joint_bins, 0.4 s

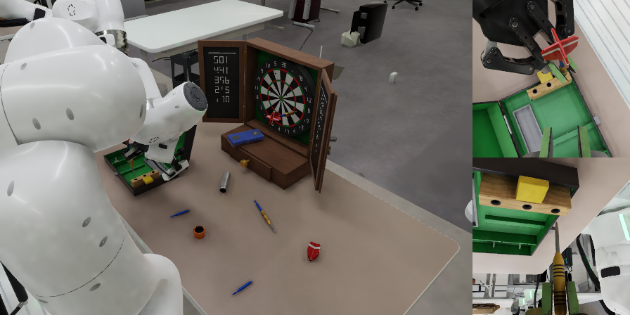R joints -35 -14 88 -133 80 133 72, 256 130 128, -21 68 -71, -95 -30 0, 10. L joints -42 -40 24 -148 -17 110 101, 292 210 214, -23 -48 -85, -91 42 0, 24. Camera -81 -697 720, 54 61 -58, 75 -66 0

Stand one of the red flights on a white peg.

119 129 136 127 130 129 124 0 137 106 105 103 116 154 88 75
